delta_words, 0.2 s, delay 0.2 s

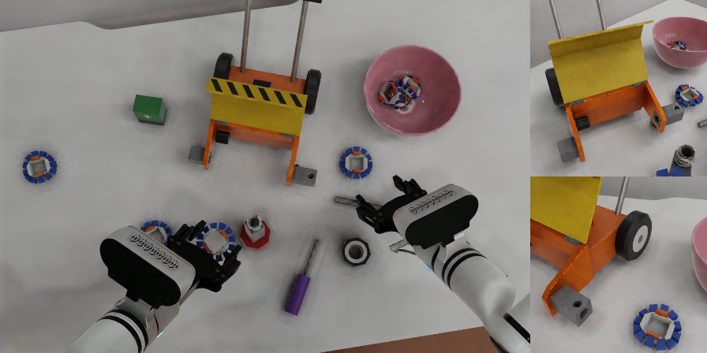R 176 927 216, -33 71 63, 89 1 46, 58. L -67 836 128, 40 71 58, 82 0 -57, 52. Camera 975, 0 97 25, 100 0 0

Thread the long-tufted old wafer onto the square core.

R right 0 open 1 L right 13 up 5 near 6 cw 5 close 41
